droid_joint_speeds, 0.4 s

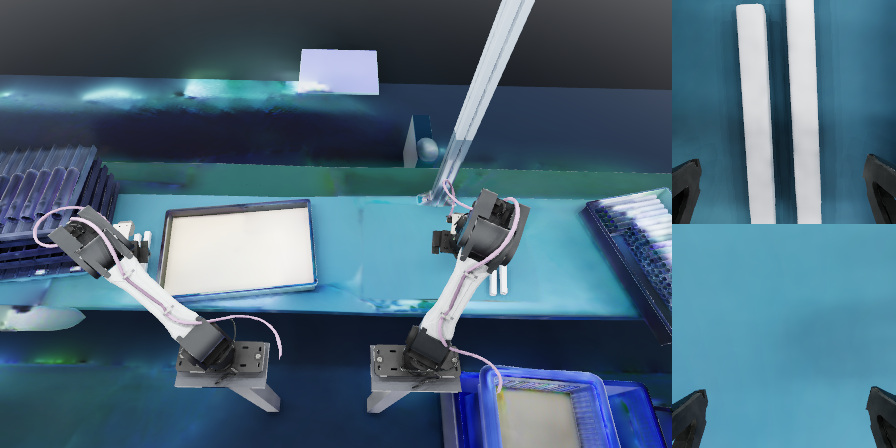R joints -28 125 59 -11 -9 -21, 352 -381 101, 28 3 -96, -9 -99 -6, 85. L joints 53 148 92 -19 15 44, 327 598 54, 35 4 -94, 13 -99 1, 88. Camera -182 -28 1141, 51 0 -86, 2 -100 2

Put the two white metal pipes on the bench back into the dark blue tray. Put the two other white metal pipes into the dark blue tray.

[-0.29, 0.11, 0.20, -0.08, -0.05, -0.24, 0.05, 0.00, 0.00, 0.00, 0.00, 0.00, 0.00, 0.00]
